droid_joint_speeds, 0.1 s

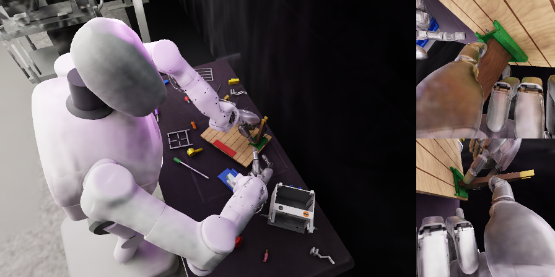R joints 71 -43 -9 72 -3 -5 3, 534 -98 77, 20 98 -9, -54 19 82, 68, tips -61 -55 199, -58 -135 199, -27 -77 97, -7 -80 91, 11 -88 81. L joints 98 -4 -49 65 -25 -38 -21, 584 -20 68, 22 -46 -86, 89 45 -1, 42, tips -51 70 195, -51 123 196, -27 77 97, -6 80 92, 12 87 83. Camera 120 -559 1063, 22 52 -83, 92 -40 -1

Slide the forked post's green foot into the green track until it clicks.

[0.00, 0.00, 0.00, 0.00, 0.00, 0.00, 0.00, 0.25, 0.000, 0.000, 0.000, 0.000, 0.000, 0.000, 0.000, 0.000, 0.000, 0.000, 0.000, 0.000, 0.000, 0.000, 0.000, -0.01, -0.02, -0.01, 0.00, 0.00, -0.02, 0.02, 0.32, -0.011, -0.024, 0.005, -0.009, 0.021, 0.003, 0.000, 0.000, 0.000, 0.000, 0.000, 0.000, 0.000, 0.000, 0.000]
